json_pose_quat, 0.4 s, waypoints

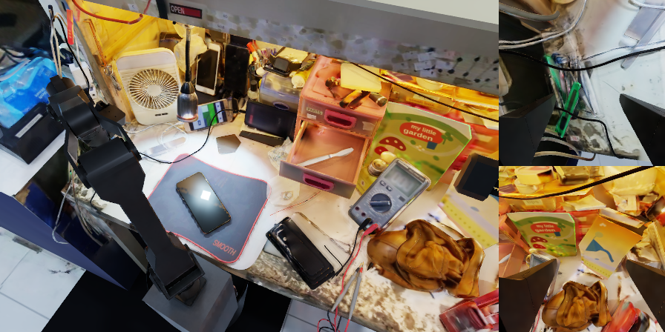R 348 -225 280, 77 1 -63, 2 -100 1, 86. L 175 604 65, 21 26 -94, -7 -96 -28, 79. Camera -95 4 720, 50 30 -81, 49 -87 -2
{"right": {"position": [0.348, -0.225, 0.280], "rotation": [0.000, -0.904, -0.013, -0.428], "gripper": 0.086}, "left": {"position": [0.175, 0.604, 0.065], "rotation": [0.139, -0.984, 0.050, -0.102], "gripper": 0.079}}

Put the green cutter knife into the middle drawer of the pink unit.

{"right": {"rotation": [0.000, -0.903, -0.012, -0.429]}, "left": {"position": [0.158, 0.613, 0.059], "rotation": [0.105, -0.969, 0.210, -0.076]}}
